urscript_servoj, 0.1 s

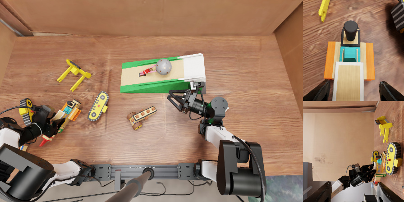R joints -4 86 20 65 -71 91, 299 -113 203, 41 91 1, 0 1 -100, 44. L joints 56 90 48 -45 45 83, 240 394 85, 62 -37 -70, -48 -88 4, 51. Camera 53 -33 850, 33 0 -95, -1 -100 0
servoj([-0.0782, 1.4982, 0.3491, 1.1415, -1.2306, 1.5829]) # right
rq_move(126) # right
servoj([0.9740, 1.5660, 0.8411, -0.7941, 0.7849, 1.4425]) # left
rq_move(106) # left

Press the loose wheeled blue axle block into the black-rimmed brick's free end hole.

rq_move(125) # right
servoj([1.0328, 1.5306, 0.9319, -0.9016, 0.7507, 1.5295]) # left
rq_move(104) # left
